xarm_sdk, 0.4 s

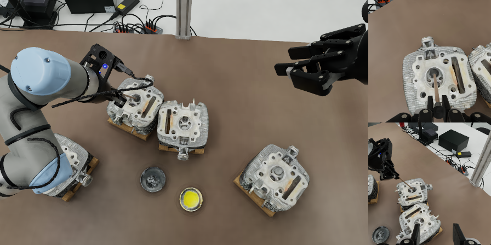R 475 -208 519, 45 55 -70, 77 -63 0, 43. L 554 163 241, 41 -15 -90, -53 -84 -10, 15. Camera 210 -29 846, 40 -1 -92, 4 -100 3
right.set_servo_cartesian([475.3, -208.4, 519.3, -180.0, -45.2, 50.7])
right.set_gripper_position(420)
left.set_servo_cartesian([553.9, 162.9, 240.8, -173.6, -25.3, -34.7])
left.set_gripper_position(142)

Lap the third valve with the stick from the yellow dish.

right.set_servo_cartesian([475.3, -208.4, 519.3, -179.9, -45.2, 50.5])
right.set_gripper_position(421)
left.set_servo_cartesian([553.8, 163.3, 240.7, -156.0, -12.1, -83.0])
left.set_gripper_position(0)
